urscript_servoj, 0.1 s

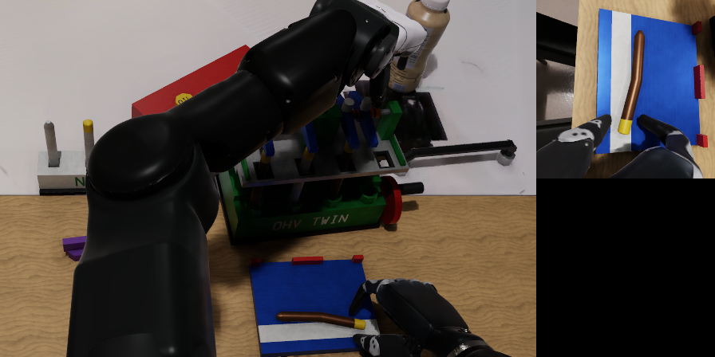R joints -2 10 14 -32 -87 14 58, 348 -37 26, 20 43 -88, 97 6 25, 26, tips -1 92 171, -1 139 178, -14 100 120, -32 100 119, -50 103 119. L joints -81 14 -56 31 24 14 -37, 580 -67 207, 5 -25 -97, 84 -52 18, 57, tips -2 87 168, -6 156 175, 7 102 116, 26 106 115, 44 111 111. Camera 6 217 759, 60 -17 -78, -7 -98 16
servoj([-0.0268, 0.1801, 0.2515, -0.5648, -1.5226, 0.2418, 1.0109]) # right
rq_move(188) # right
set_thumb([-0.001, 0.092, 0.171]) # right
set_index([-0.001, 0.139, 0.178]) # right
set_middle([-0.014, 0.100, 0.120]) # right
set_ring([-0.032, 0.100, 0.119]) # right
set_little([-0.050, 0.103, 0.119]) # right
servoj([-1.4091, 0.2417, -0.9695, 0.5467, 0.4164, 0.2405, -0.6526]) # left
rq_move(103) # left
set_thumb([-0.002, 0.087, 0.168]) # left
set_index([-0.006, 0.156, 0.175]) # left
set_middle([0.007, 0.102, 0.116]) # left
set_ring([0.026, 0.106, 0.115]) # left
set_little([0.044, 0.111, 0.111]) # left

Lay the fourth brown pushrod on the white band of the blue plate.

servoj([-0.0619, 0.1960, 0.2472, -0.6207, -1.5526, 0.2463, 1.0962]) # right
rq_move(172) # right
set_thumb([-0.001, 0.093, 0.171]) # right
set_index([-0.001, 0.138, 0.178]) # right
servoj([-1.4093, 0.2407, -0.9709, 0.5454, 0.4195, 0.2595, -0.6597]) # left
rq_move(96) # left
set_thumb([-0.002, 0.088, 0.168]) # left
set_index([-0.006, 0.155, 0.175]) # left
